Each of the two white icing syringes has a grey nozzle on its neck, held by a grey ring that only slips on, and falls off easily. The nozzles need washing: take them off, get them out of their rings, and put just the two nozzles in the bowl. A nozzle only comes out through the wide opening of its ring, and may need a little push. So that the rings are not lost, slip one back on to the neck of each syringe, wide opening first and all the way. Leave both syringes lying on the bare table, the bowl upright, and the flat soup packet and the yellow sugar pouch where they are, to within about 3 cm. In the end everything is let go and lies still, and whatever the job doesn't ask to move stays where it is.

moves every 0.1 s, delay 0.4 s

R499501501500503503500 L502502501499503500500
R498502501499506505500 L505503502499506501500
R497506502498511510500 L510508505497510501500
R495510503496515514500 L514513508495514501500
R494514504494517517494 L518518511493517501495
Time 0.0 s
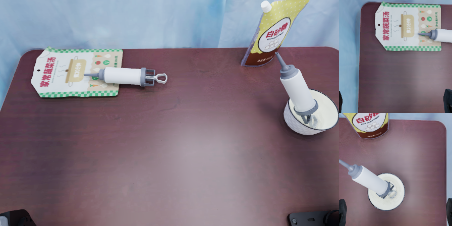C560 R594563328497587550600497510098 L418559320495587550600502507098

R493517505493519518495 L519521511493518501495
R493518505492520519495 L521521510493519502495
R493518504492521519500 L522520510493520502500
R493518503492522519496 L522520511493520502500
R492518503491522519500 L521521511493520502500
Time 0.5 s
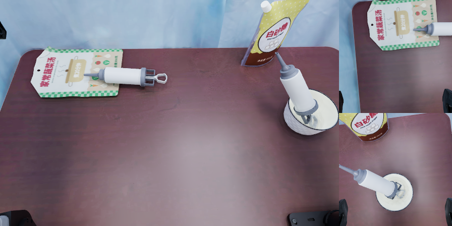C560 R593565329494588547599510493093 L423564324500589545600504492094

R492517502491522519495 L520520510493519502495
R493517503490522518500 L521519510493519503495
R493517501490522518500 L521519510493519503495
R492517501489522518500 L520518510493519504500
R492517500489522517495 L518516511494519505500
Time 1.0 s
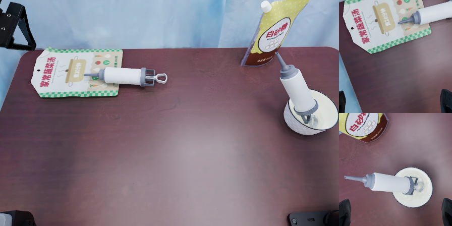C560 R591572331487591540590528467088 L431572329506593535595506469090

R492517500489522517495 L517514511495519505500
R493517500488522517495 L517515510495519505500
R493517499488522517500 L517515510495519506500
R493516499487522516500 L517516510495519506494
R492517498487522516500 L517516511495519506494
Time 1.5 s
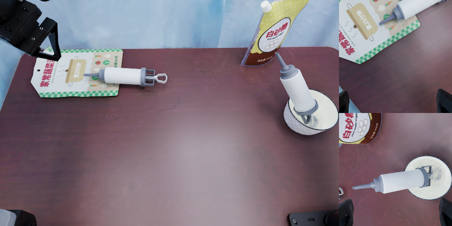C560 R589577332480592534572537442082 L440581333509597524584505447085

R492516498486522516495 L517516510495519507495
R492516497486523516495 L517516510496519507500
R492516497485523515495 L517516510496519507500
R492515496485523515500 L516516510496519508500
R492515496484522515500 L515516511496519508495
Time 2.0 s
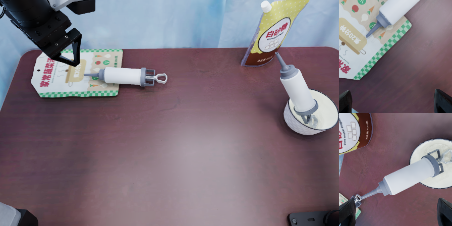C560 R588583333472592528547539421078 L448588338507599516569506428079

R493515495484522514500 L516517510496519508495
R492515495483522514495 L516517510496519508495
R492515494483522514500 L516518510496519508500
R492515493483522514495 L517518511496520509500
R492516492482523514500 L517519511496520509500
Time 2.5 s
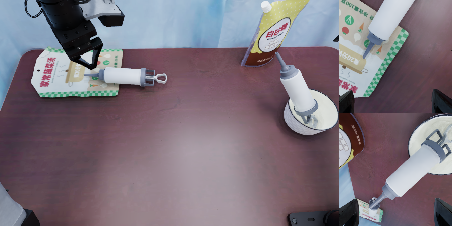C560 R587588334465591523518530406074 L456596343502599511550509414073

R492515493481523514500 L518519510497520509500
R492514493481522514500 L517520509497520509500
R492513493481521513500 L516518509497518509493
R492512491482519512500 L514516509498517508493
R492510491484516511500 L511514507498514507500
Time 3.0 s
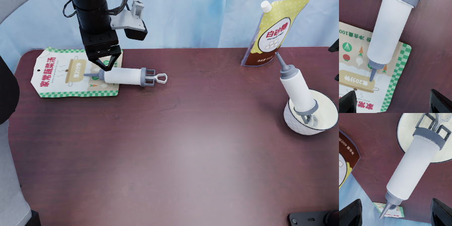C560 R586593334458589518489515402068 L465604348494599509527510404071

R493509491486513509494 L508512504497512507500
R494507492488510507494 L506509504498509506500
R494506492490508506500 L505508502498508505500
R494506491490507506500 L504508499497506504500
R494506491490506506500 L504508499497506504500
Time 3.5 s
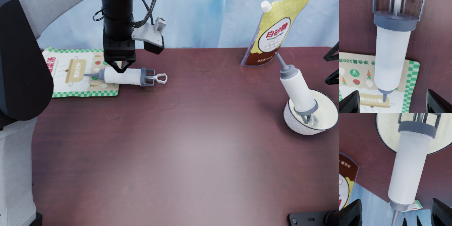C560 R585597333451586514468498405065 L472610352488599510507511401064

R495506491491505506500 L505508500497506503500
R495506491491505505500 L505509500497506504500
R495505490492504505500 L503506499497504503500
R495504491493503504500 L501505498497503502500
R495503491493502504500 L499503497497502502500
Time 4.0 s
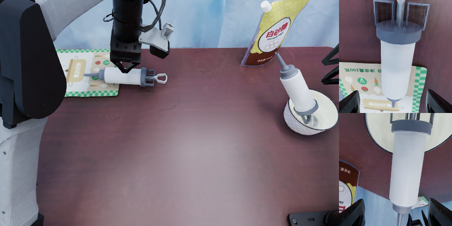C560 R584599334449585513462492408062 L475613353486598511499512401064

R495503491494501504500 L499503496497501502500
R495503491494501504500 L498503496497501502500
R496502491494501503500 L499503496497501502500
R497501492495501502500 L499502496497501502500
R498500494497500501500 L499502496497501501500
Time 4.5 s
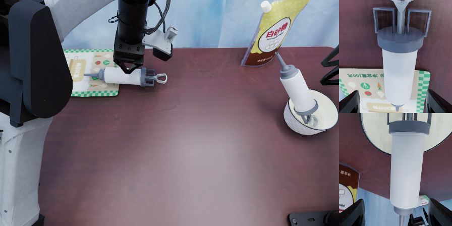C560 R584600333449585513459489409062 L476614354485598512496512401064

R499500497 L499501496
L499500497
L499500498
hold
hold
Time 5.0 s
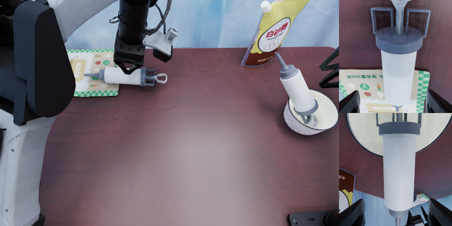C560 R583600331447584509459484410062 L476614354484598510495510401064

hold
R500505506501502498500 L503504505503500499500
R501509512502504496500 L506508510505500498500
R495517511502503496500 L506516508504500498500
R489522509502501495500 L506523503502501499500
R486524507501500496500 L504525501
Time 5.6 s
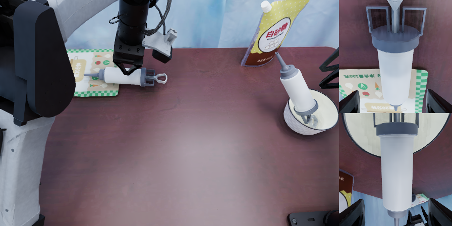C560 R583600331446584509459483411062 L476614353484598510495509401064

R487521507502500496500 L504524501
R491518510503501497500 L504521504502500499494
R492517510504501497500 L503520505502500499494
R493515506502500497488 L502518502501500500490
R493513501501499498488 L499519498499500501493
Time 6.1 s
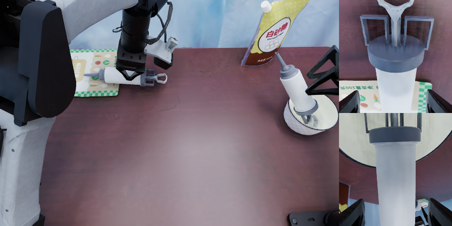C560 R578608331447585507458481411062 L476622353484598510494509401064

R496508502501499498488 L499515497499500501490
R499505503501500498494 L500510499499500500493
R501502504 L501506500
R501502504 L501505500
R500502503 L500505500
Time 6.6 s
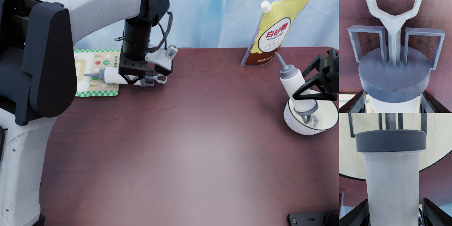C560 R575614331448585506458480411049 L476627353484598510494509401049

R500502503 L500505501
R500502503501499498493 L500504500500500500494
R501501502501500498493 L500504500500500500494
R501500502501500499495 L500503500
L500503500
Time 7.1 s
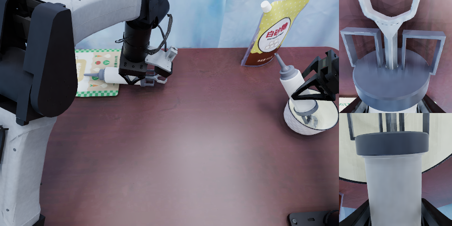C560 R575614331448585507458481411046 L476628353484598510494509401045

L500503500
R501500501501500499490 L500502500500500500490
L500502499
L499502499
L499502499
L500502499
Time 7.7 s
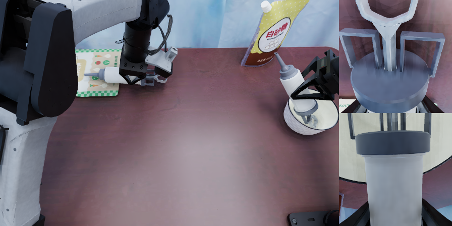C560 R575614331449585507458481411043 L476628353484598510494509401043

L500502499
L500502499
R500497498499500500490 L498500496498500501490
R499495495497500500490 L497498494497500502490
R499489492494498496490 L495490492497500503490
R500484489492496493490 L493483489496500504490
R500476489489493489490 L492472486496499505490
R500473489488491487490 L491461483496499506490
R498472491487489486490 L497456493501499503490
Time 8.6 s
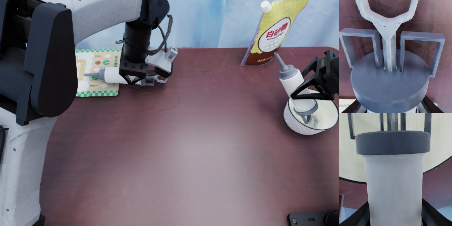C560 R574614331450586506458482411043 L476628353484598510494509401043

R497473492487488486490 L502456500505500500490
R497479493490491490490 L501463501505499499490
R498486492492495495490 L500469500505499499490
R499491490494497498490 L499471500505499499490
R498493493495498499490 L499472500505499499490
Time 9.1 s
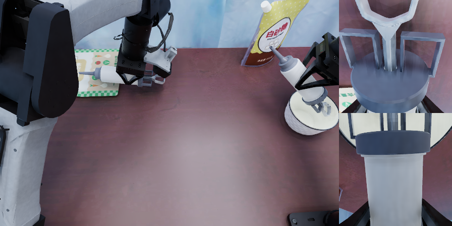C560 R573605334466594497466485407043 L475623350480598506493504400043

R495492498497498500490 L500472501505499499490
R494491500498498501490 L500472500505499499490
R495492500498498501490 L500474501505499499490
R497493498497499501490 L500480501504499499490
R498495496496499501490 L500491501
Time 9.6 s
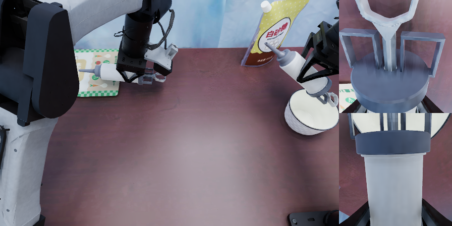C560 R572602334471596494470485406043 L475622350479598506493504400043

R498495494496499502490
R498495493496499502490 L500505500
R498495493496499502490 L500505500
R498495494496499501490 L500505500
R499496495496500501490 L500505501
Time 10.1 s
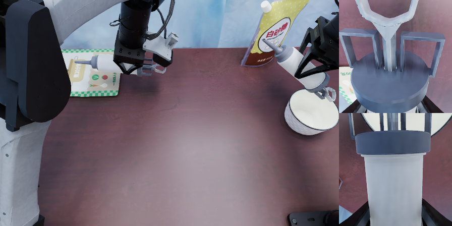C560 R571601336472596495471486405043 L475614350481598511494510401043

R499498496497500501490 L500505501
R499499496 L500505501
R499500498 L500505500
L500505500
L500505500
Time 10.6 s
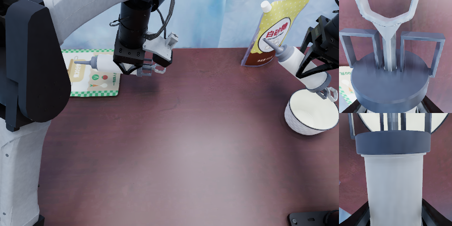C560 R572600335472596492472484405043 L475614350481597511494510401043

L500505501
L500505500
L500503500
hold
hold
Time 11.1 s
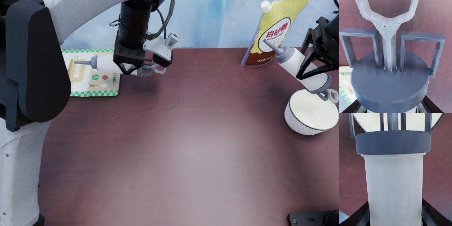C560 R571600334471595491472482406043 L475614350480597511494510401043

hold
R501501499501496498490 L499501496499493500490
R501501498502492497490 L498502492499486500490
R497501497502486495490 L498502488498479500490
R493502495503481493490 L499502484498474500490
R489502494503477492490 L500502483498472500490
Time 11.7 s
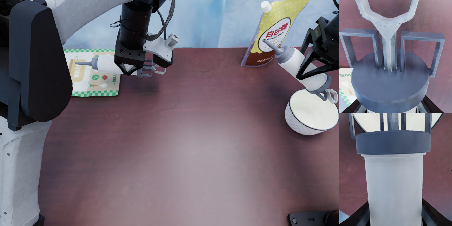C560 R571600334471595491472482405043 L475615351480597510494510401043

R489501493504475492490 L501501482498471500490
R489501494504474492490 L503500482498471499490
R489501495505473492490 L503500482498470499490
R489501495505473492490 L503500482498470498490
R489502496506473492490 L503500482498470498490
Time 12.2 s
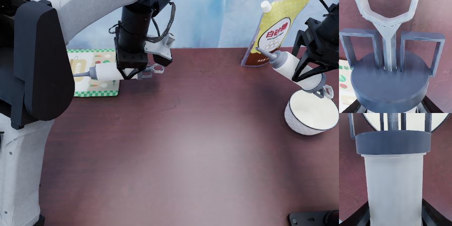C560 R566601333477597489493487401043 L474616348477597504521510403043

R489502496506473492490 L503501481497470498490
R488502498507473493490 L502502480497469499490
R488503499507473493490 L502501479496469499490
R488503500508473494490 L502500479497469499490
R487504500508473494490 L501499479497469498490
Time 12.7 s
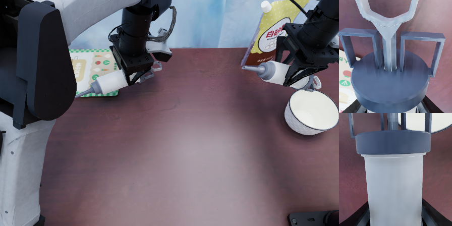C560 R560601330487598488526492404043 L475617344478598497553509416043

R487504500508473495490 L501497479497470498490
R486505500508473495490 L502493481499469497490
R487506500508473495490 L502488485501469496490
R486506501508472496490 L502485486503468496490
R486506501508472496490 L502483487503468496490
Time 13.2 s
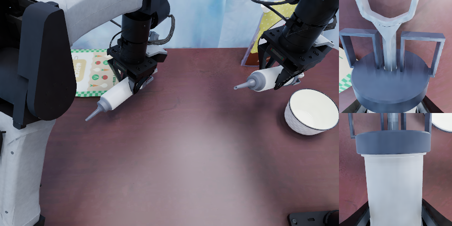C560 R552602328495600492556496417043 L475622338480597486578507438043

R485506502508472496490 L503484487503468496490
R485507503508472496490 L503485488503469496490
R484507504507472497490 L503486488503469496490
R484509505507472497490 L503486488503468496490
R483510505507472497490 L502486488504468496490
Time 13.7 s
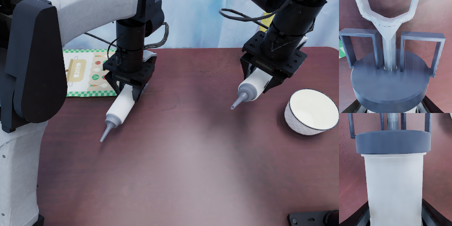C560 R545604326499600497581499441043 L474622332487597479595506469043

R482511506507471497490 L502486488504468496490
R481511506507471497490 L503487489504468496490
R481512507507471497490 L503487489504468496490
R480512508507471498490 L503488489503468497490
R479512508507471499490 L503489489503468497490
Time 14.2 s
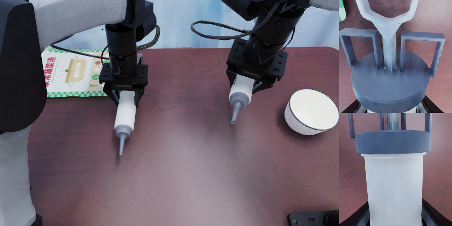C560 R537606325500600503596501472043 L473622326495597477600506503043

R479512509508471499490 L503489489503468497490
R478512509508471500490 L502489488503468497490
R477512509508471500490 L502489488504468497490
R476513509507471500490 L502490489504468497490
R475513509507471500490 L502491489504468498490
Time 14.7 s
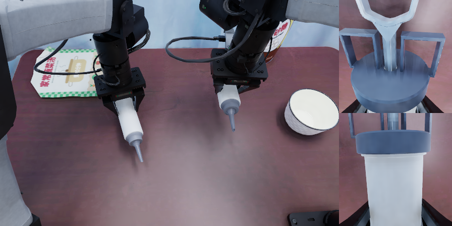C560 R529610325498600507600501506043 L473622320502598479592506538043

R474513509507471501490 L503491489503468498490
R472511511508471502490 L503493489504468498490
R470510512508471504490 L503494489504468499490
R466514514510471506490 L503498487505471500490
R463517516511472508490 L503502486505472501490
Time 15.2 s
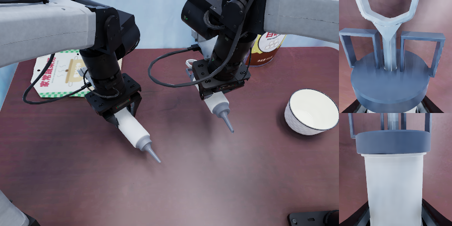C560 R522615325496599509592500540043 L471622314508598484572505569043

R466522515512477509490 L501507488506479502490
R472526511510482509490 L500509493506485503490
R479524509509488508490 L500507499506490503490
R483520508507492507490 L501505502505493501490
R487515506507495506490 L501503503504496500490
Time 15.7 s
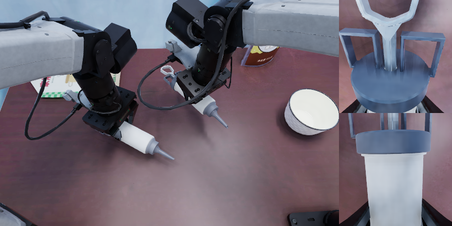C560 R513621328488598514574499567043 L471624306510599489546505588043

R489512504505497505490 L501503502504498500490
R492511502504498504490 L500503500
R492509502503498503490 L499504498501499500490
R494509501503498503490 L498505498
R495510500502499502490 L498507497
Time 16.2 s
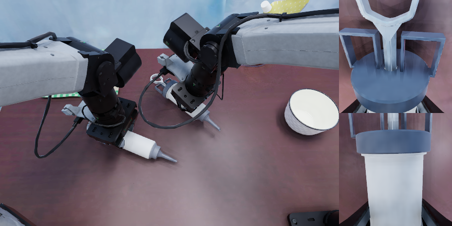C560 R511630329483597517567499574043 L471628305509599493540503592043

R496511499 L498509496500499501490
R495508500 L498510496
R494506501 L497510496
R496506500 L497509495
R496506499 L497509495
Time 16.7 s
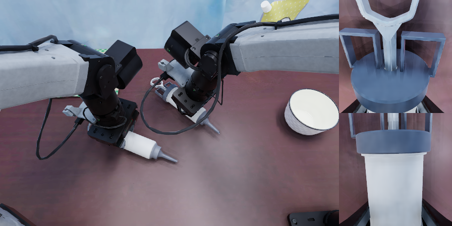C560 R511633328483597517567499574043 L471629305509599494539502592043

R496506499 L497510495
R497505499 L497509495
R498505498 L497509495
R499505498 L497509495
R499505498 L497509495
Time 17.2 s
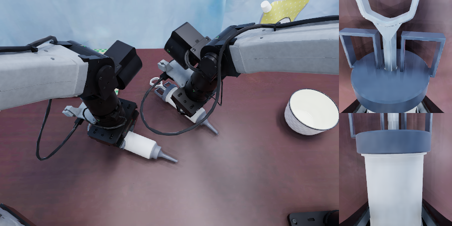C560 R510633329481596519567499574043 L471629305509599494539502592043

R499505498 L497509495
R499505498 L497509495
R499505498 L497509495
R499505498 L497509495
R499505498 L497509495
R499505498 L497509495
R499505498 L497509495
R500504498499499499514 L497509495
R501504497 L497509495
R501502498499499499506 L497509495
R500497501 L497510495
R498493504501500501511 L497510495
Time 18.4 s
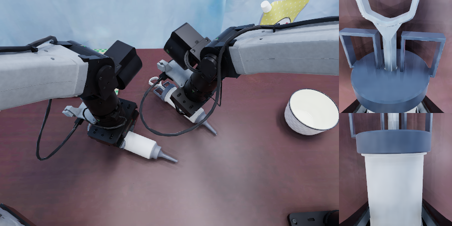C560 R509633329481596519567498575045 L471629305509599494539502592043

R498493504501500501513 L497509495
R498493504501500501508 L497509495
R498493504 L497509495
R498493504 L497509495
R498493504 L497509495
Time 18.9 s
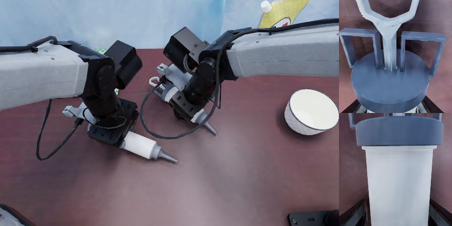C560 R510635328482597518566499575064 L471629305509599494539502592043

R500492502500500501505 L497509495
R501492501500500500505 L497510495
R503485499 L497510495
R505478498 L497509495
R499461498506498506500 L497509495
R493444499511496512500 L497509495
R487438493516493518500 L497509495
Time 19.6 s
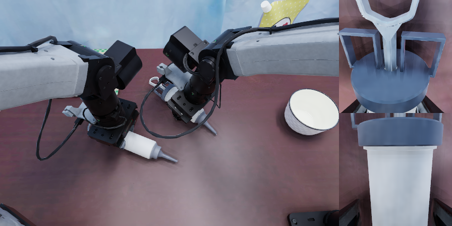C560 R510635328483597517566499575069 L471629305509599494539502592043

R483444485517490521500 L497509495
R482466471515488520495 L497509495
R480481465514486519495 L497509495
R482488473511489516500 L497509495
R480489476512490517500 L497509495
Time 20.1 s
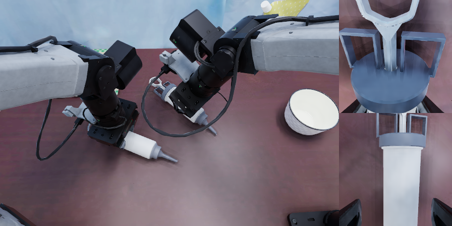C560 R509620325470592526562498578069 L471629305509599494539502592043

R477489476512491519500 L497510495
R478490473512491519500 L497509495
R478490475510492518494 L497509495
R478488482510495518494 L497509495
R480488486508496517500 L496510495
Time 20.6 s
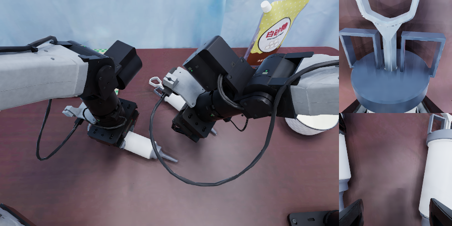C560 R505620310453584528549498587065 L471629305509599494539502592043

R483488488507498515500 L497509495
R485486493506499514500 L497509495
R488484497506500512500 L497509495
R491485499505501510500 L497509495
R493487499504501509500 L497509495
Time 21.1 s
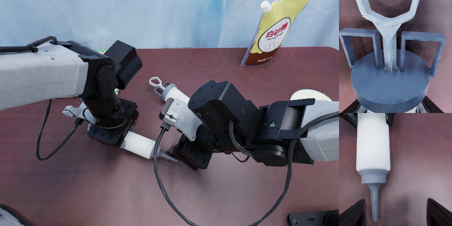C560 R500624299441576527539498592060 L471629305509599494539502592043

R495489497503501508500 L497509495
R497491497503501507500 L497509495
R497491496503501506500 L497509495
R497490498503501506500 L496509495
R496489500503501506500 L497509495
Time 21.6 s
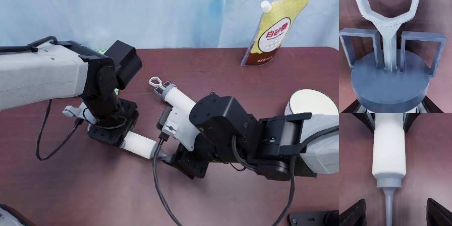C560 R498625295436572527536498593060 L471629305509599494539502592043

R497488503502502506500 L497509495
R497488503502502506500 L497509495
R497488503502502506500 L497509495
R497488503502502506500 L497509495
R498489503502502505500 L497509495
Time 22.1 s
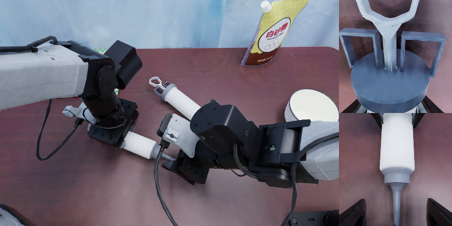C560 R498626293435572526535498594060 L471629305509599494539502592043

R498492502502502503500 L497509495
R499497501 L497509495
L496509495
L497509495
R501502500 L497510495
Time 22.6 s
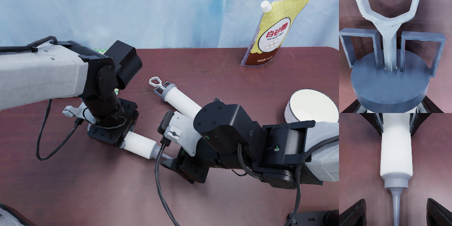C560 R497623294432568528536498593060 L471629305509599494539502592043

L497509495
L497509495
L497509495
L497509495
L497509495
